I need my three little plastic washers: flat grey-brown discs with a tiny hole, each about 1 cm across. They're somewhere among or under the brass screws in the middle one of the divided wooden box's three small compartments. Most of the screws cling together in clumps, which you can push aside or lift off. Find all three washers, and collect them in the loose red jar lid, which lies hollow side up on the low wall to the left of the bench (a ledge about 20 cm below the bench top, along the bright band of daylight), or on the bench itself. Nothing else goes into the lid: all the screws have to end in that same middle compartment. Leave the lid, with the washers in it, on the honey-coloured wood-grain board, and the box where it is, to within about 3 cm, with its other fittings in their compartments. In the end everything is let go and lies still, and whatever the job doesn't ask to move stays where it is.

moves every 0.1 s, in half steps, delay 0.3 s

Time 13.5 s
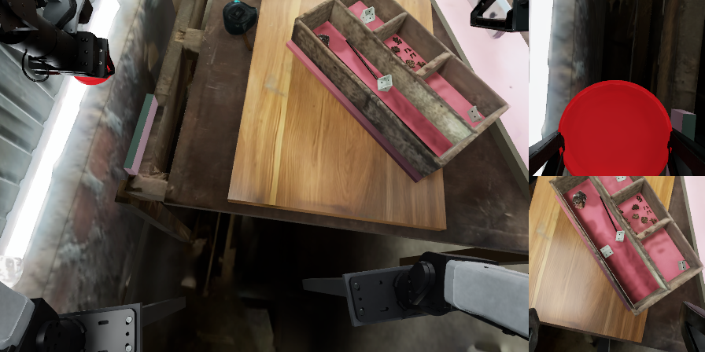C570 R571558317493588547599500514098 L425627346503593536600499497073

R507534532494512503495 L578460492507514502490
R511554549490518504491 L579476486504514502490
R513566553486520502494 L579486483501512501490
R514566555486522502491 L579490483501510501490
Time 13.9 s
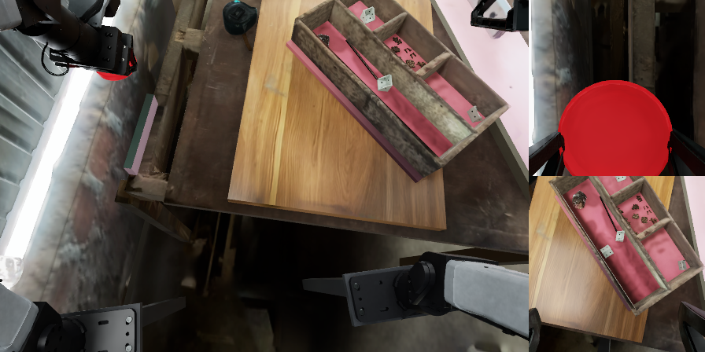C570 R571558317493588547599500513096 L437622345506592538599499488073

R514566555486524502494 L577488485504510502490
R511564554487524504491 L577488485504510502490
R511566554487524504493 L577488487504510502490
R511566554486524502491 L577486490506510500490
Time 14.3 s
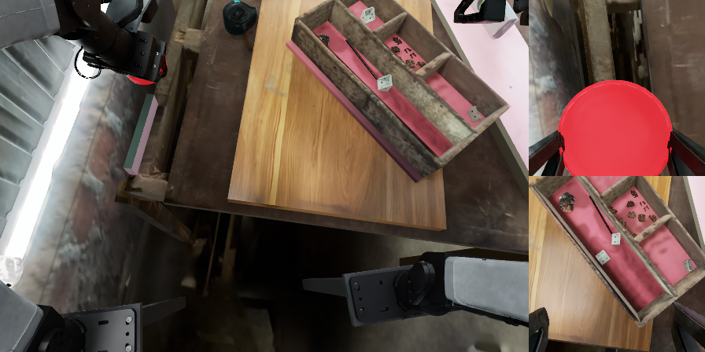C570 R573568327496591542600503503084 L453621343511592537597498475073

R513566553486524502494 L577486493507510502490
R514562557489524502491 L578488494507510502490
R512554562493524501493 L579490499507510502490
R513546566494524500491 L581490503507510499490
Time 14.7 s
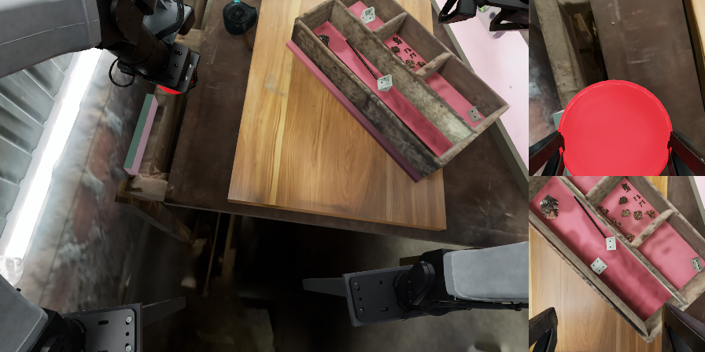C570 R575579336498594534599505491072 L468621339515593535594498466073

R513542569496524501494 L582492507507510499490
R513544569496524501491 L583500506506510500490
R513546569496524501493 L585506505504512502490
R514548570494524500491 L585506502504512502490
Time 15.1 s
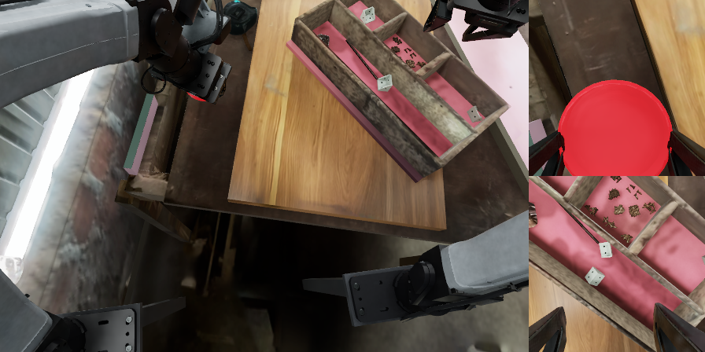C570 R577591344500597525598505479060 L481620336518592534590498457073

R514548570494524500494 L585504502504512502490
R515550567494524500491 L584504500503510503490
R515550565493524501493 L584506500501510501490
R515552562492524500491 L584508500501510501490
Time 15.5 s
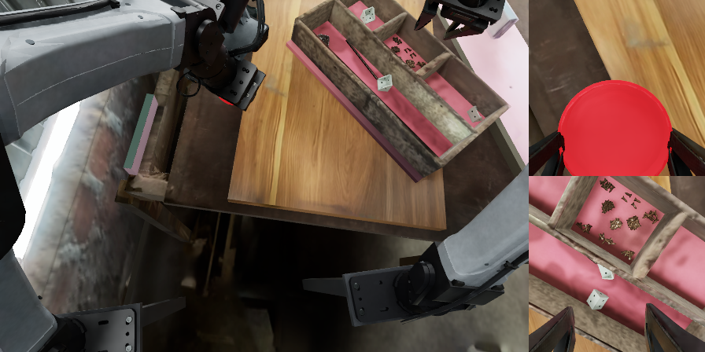C570 R578601354501598520595505468049 L496620334522592534585499447073

R515556562492526500494 L584508500503510500490
R514562552492524500493 L585510499504512502490
R514568546492520500495 L585510496503512503490
R510570532489514499500 L585518496503514503490
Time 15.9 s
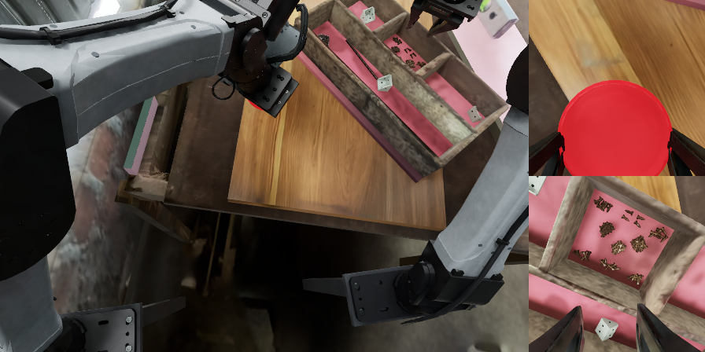C570 R580610364502599513590504458037 L510621333525592531580499440073

R507570523490508498500 L584522498504516502490
R508546515495504497500 L574540498503510503490
R507518510 L562550498
R507498510 L541544501
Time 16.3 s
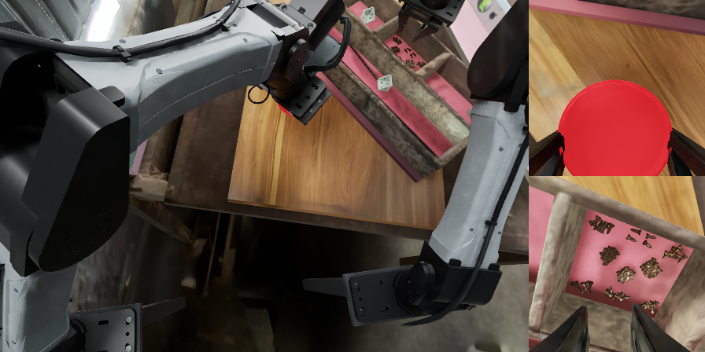C570 R580622370501600506586502450031 L524622331528591529574499432073

R507494510 L528544504
R507498507 L522538513504496499490
R505498506 L522536515506494497490
R505500506 L518538508503494500490
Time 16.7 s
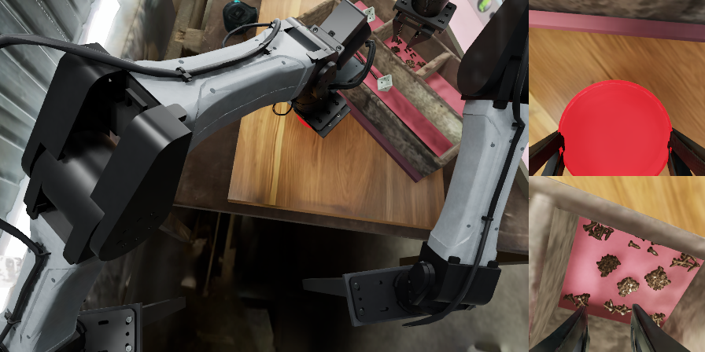C570 R580627371501600504586501449031 L533629328529592527570499428073

R503504503 L514538504
R501506501 L511536503
R500506500 L509530508
L507524507
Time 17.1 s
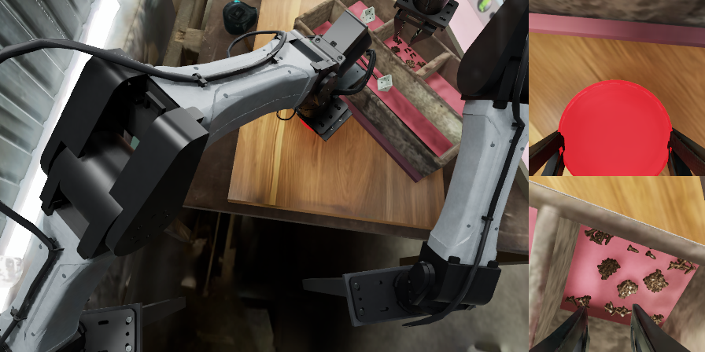C570 R581626372503600505586501449031 L535633329530591528570499428073

L505528506
L505532506
L503536503
L501534501
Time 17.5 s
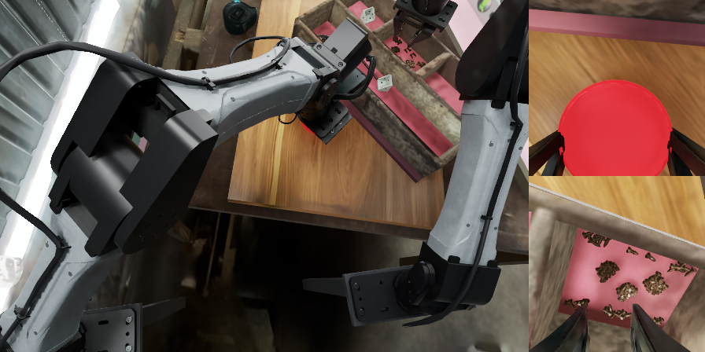C570 R581627372503600505586500449031 L536636329530591528570499429073

L500530500
L499528499
L497526500
L497526500
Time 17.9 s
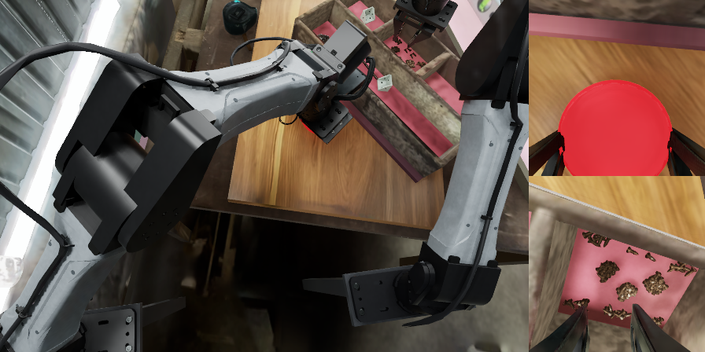C570 R581627372503600505586500449031 L537637330530591529570499429073

L497524497
L499516499
L500506500
hold
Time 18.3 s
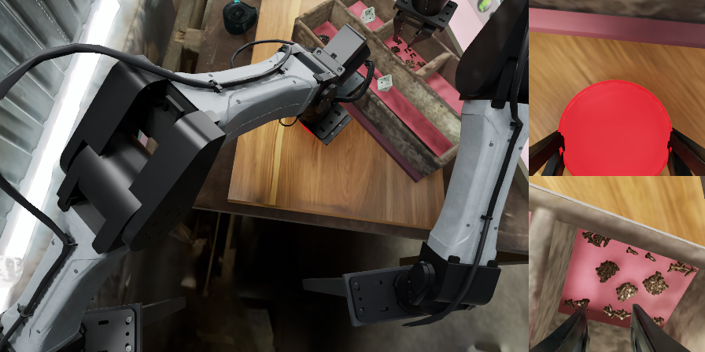C570 R581627372503600505586500449031 L536639330529591529571500429073

hold
hold
R501502507510500502500 L500502500500500500519
R505504514518498502500 L500502500500500500519
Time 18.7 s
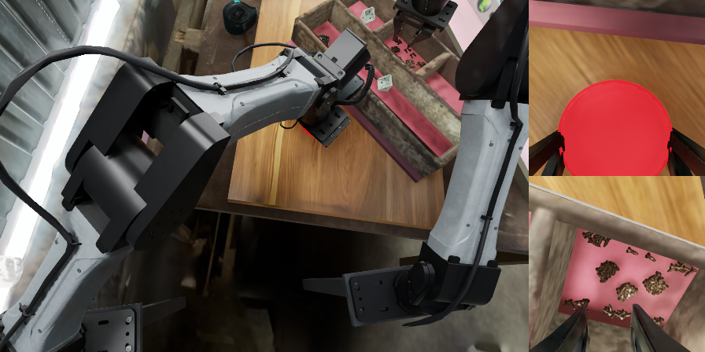C570 R581627372503600505586500449031 L536640330528591529571500430073

R502504509522496504500 L499502499500500500513
R504484507527496506500
R505468506524496506500 L491472490
R505468503517496504500 L481448482
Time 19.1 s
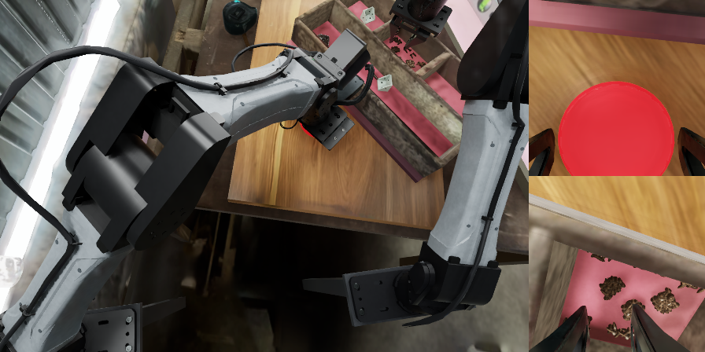C570 R581632374503599510586502449031 L536640330528591529572500430090

R504478499510496505500 L469424474
R502486496505496503500 L463400474
R502486496505496503500 L466380482507500493500
R501488499505496503500 L461370489510494491500
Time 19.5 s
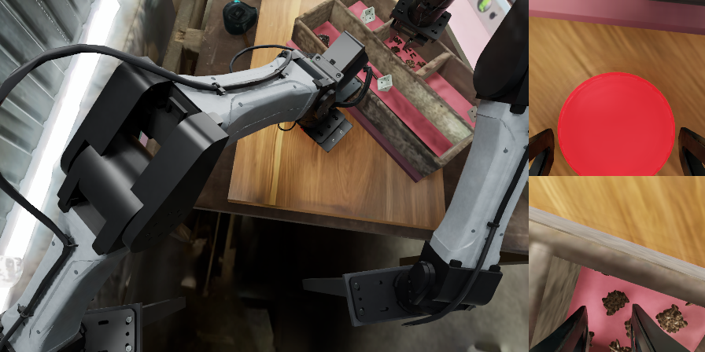C570 R582632376502598519586508449031 L534640328527592528572500430090

R502492496505496503500 L451376490510488491500
R503490497505498503500 L435392491507484493500
R503488495 L424406496506480495500
R503482497 L418412498507478496500
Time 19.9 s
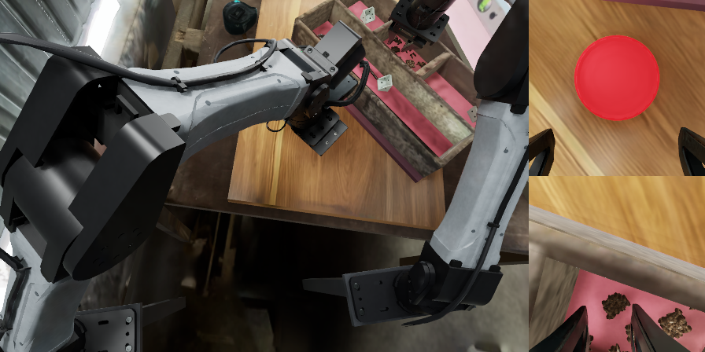C570 R582634375502598520586508450031 L529632323526593527572501430090

R503482497 L419412497509478495500
R503482497 L420412494509478495500
R503482497 L418412493509478495500
R501480499 L418414493509478495500
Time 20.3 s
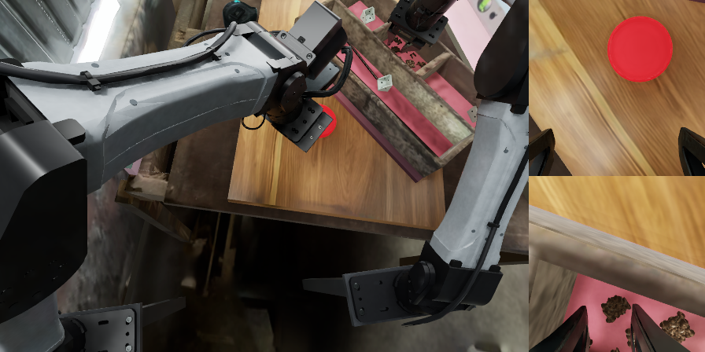C570 R582635375502598520586509450031 L519621320524592530577501436090

R501478501 L418418493509478495500
R500482503 L418418493509478495500
R500494500 L416422490509478495500
R499502499 L416422490509480495500
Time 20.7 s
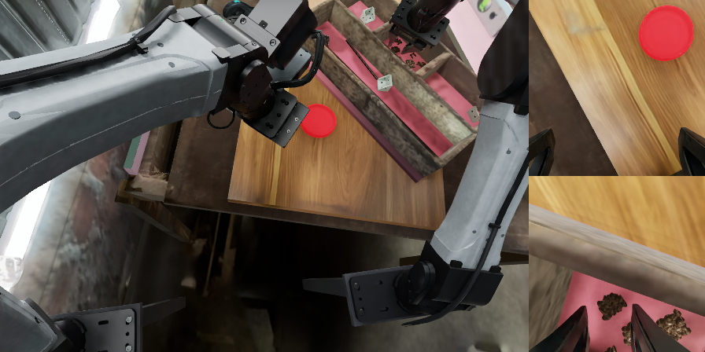C570 R582634375500598521586510450031 L506612317520592534584502445090

R500506497 L417424488507480496500
R501504499 L442440493507486496500
L448446493507486496500
L450452489506488497500
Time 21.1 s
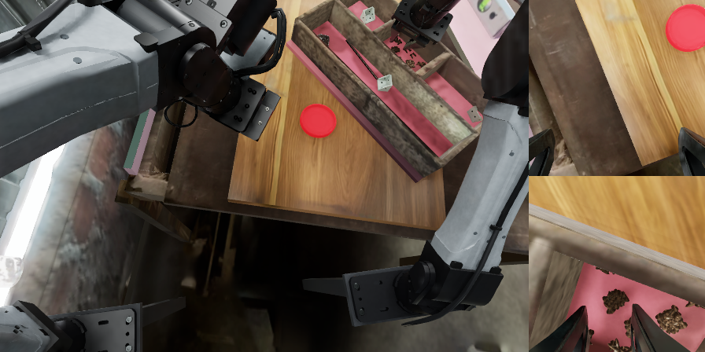C570 R582632375500597522586511451031 L495605315517591537588502453090

L445450490506488497500
L456450493507490496500
L462456494507490496500
L466462492506492497500
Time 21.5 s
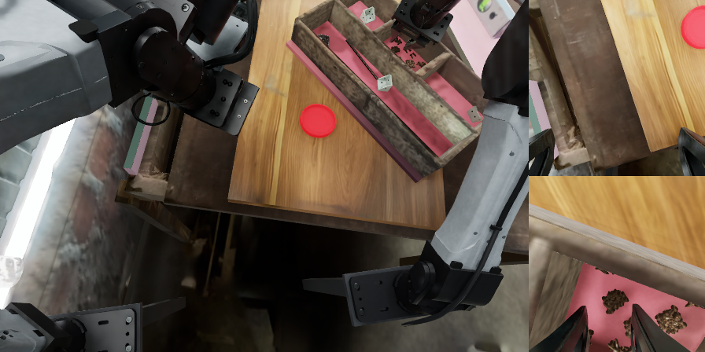C570 R582632375500597522586511451031 L486599314515591538591502460091

L466464492506492497500
L468464494506492497500
L469464493506492497500
L469464493506494497500
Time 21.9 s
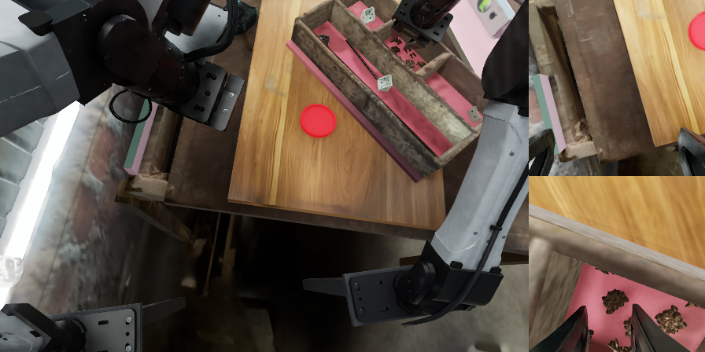C570 R582632375500597522586511451031 L482596313514591540593502463091

L469464493506494497500
L472466493506494497500
L478470493506496497500
L483474493506498497500
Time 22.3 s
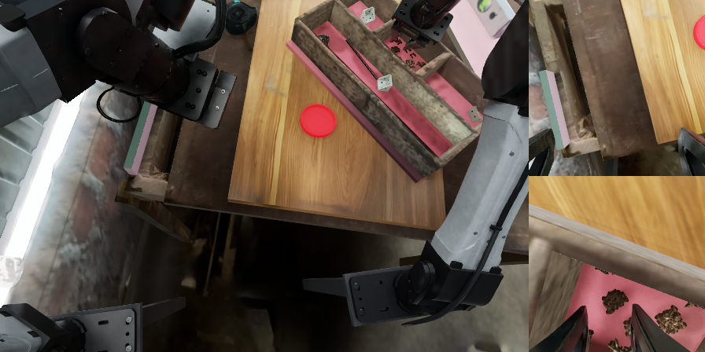C570 R582632375500597522586511451031 L480594313513591540594502465091

L483476493506498497500
L485476495506498497500
L486474496506498497500
L489476497
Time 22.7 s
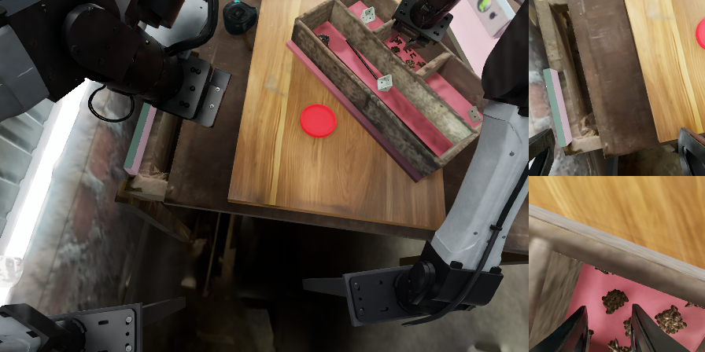C570 R582632375500597522586511451031 L478593313513591541594502466091

L495488497
L497496500
hold
hold
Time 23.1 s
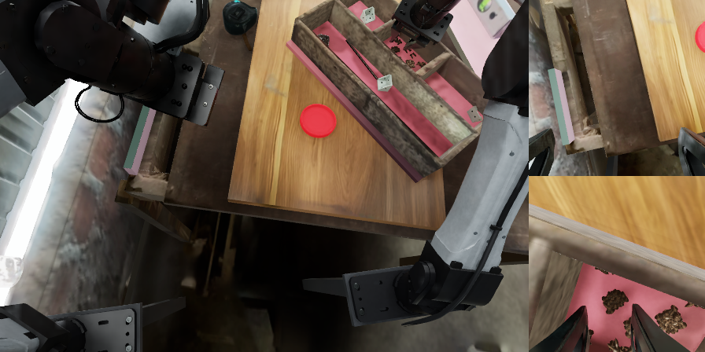C570 R582632375500597522586511451031 L477590312513589543595502467091

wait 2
R500504497
R503504495
R503504495
R503504495
R500502497
R499502496
R499502496
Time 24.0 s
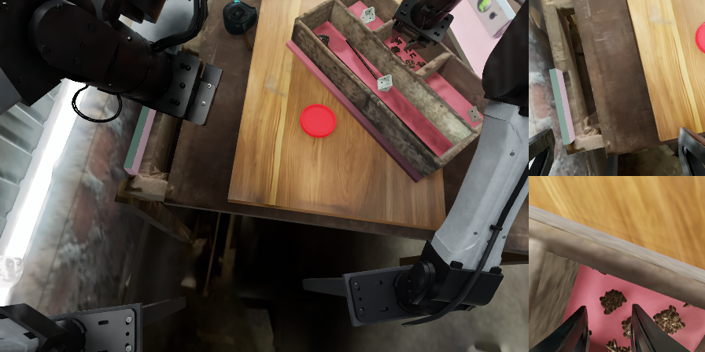C570 R583632375500598522586511451031 L476590312513589543595502468091

R499502496
hold
hold
R499496501
R499494501
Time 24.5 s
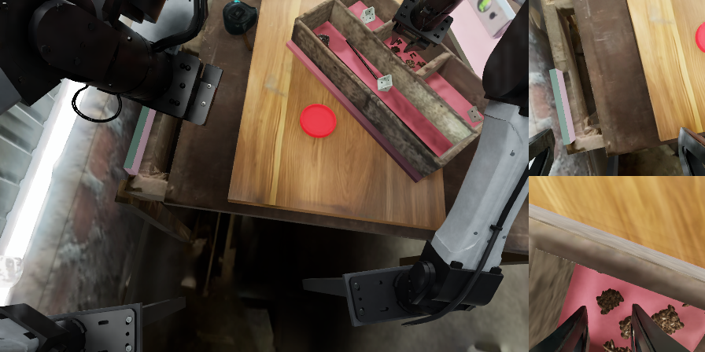C570 R583633374500598521586511450031 L476590312513589543594502467091

R499494501
R499494501
R500492503
R500492503
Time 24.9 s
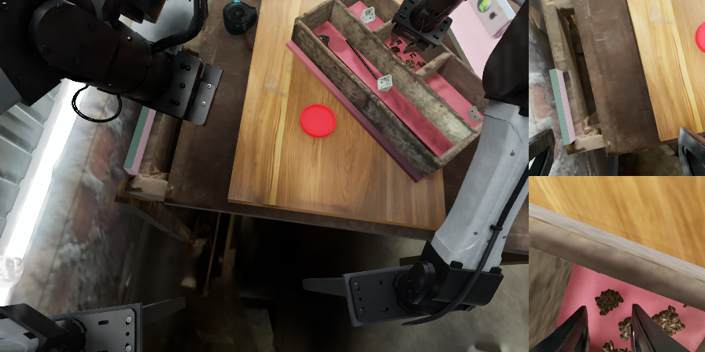C570 R583633374500598521586511451031 L476590312513589543594502467091

R500498503501500499506
R500504503501500499506
R499510501
R499516499
R497518497
R499518499
R497522497
